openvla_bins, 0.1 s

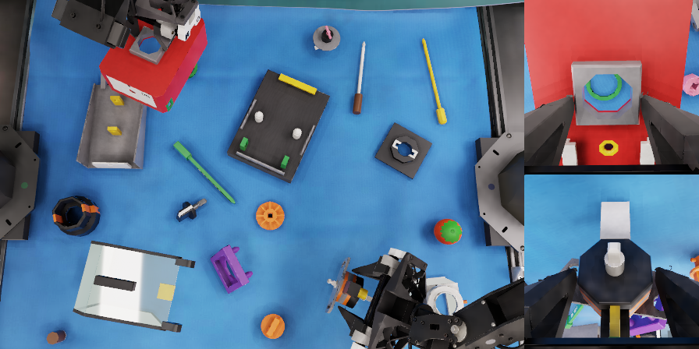R 138 179 703, -47 -1 88, -41 89 -21, 54. L -165 -203 681, -8 38 92, -91 -41 9, 46. Camera 790, 1 -22 -97

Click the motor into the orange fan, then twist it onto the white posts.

128 128 128 128 128 128 51 128 128 128 128 128 128 3
